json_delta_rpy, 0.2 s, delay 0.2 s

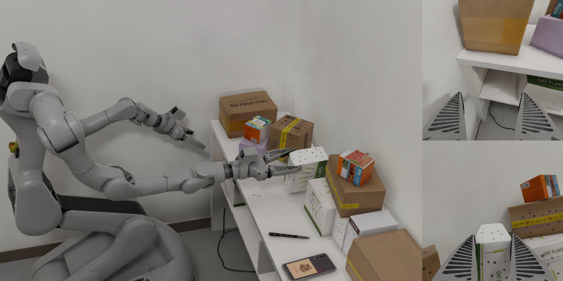R 653 -325 188, 96 -29 7, -27 -94 -22, 73. L 517 220 -12, 77 -2 -63, -2 -100 0, 119. Base. Camera -287 -1488 1275, 38 73 -56, 89 -46 0

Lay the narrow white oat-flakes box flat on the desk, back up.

{"right": {"position": {"x": -22.2, "y": 7.2, "z": -0.8}, "rotation": {"roll": 7.1, "pitch": -3.8, "yaw": -2.5}, "grip": 0.57}}
